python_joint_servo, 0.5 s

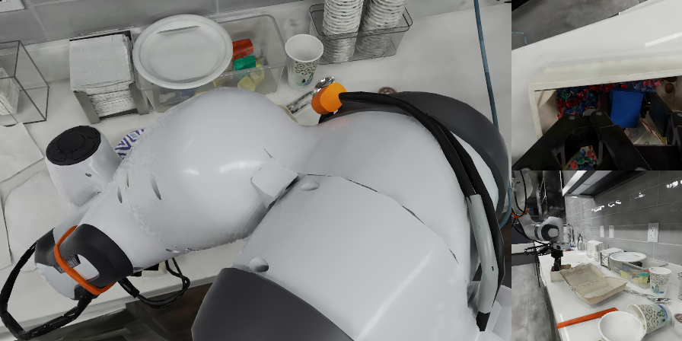R joints 5 10 21 -138 1 149 56, 443 236 25, -3 9 -100, 52 85 6, 46. Camera 86 132 802, 45 -22 -86, -45 -89 0
arm.servo_j([0.085, 0.177, 0.369, -2.412, 0.025, 2.604, 0.972])
arm.gripper.move(0.046)

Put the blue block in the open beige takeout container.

arm.servo_j([0.094, 0.165, 0.358, -2.425, 0.019, 2.611, 0.976])
arm.gripper.move(0.006)
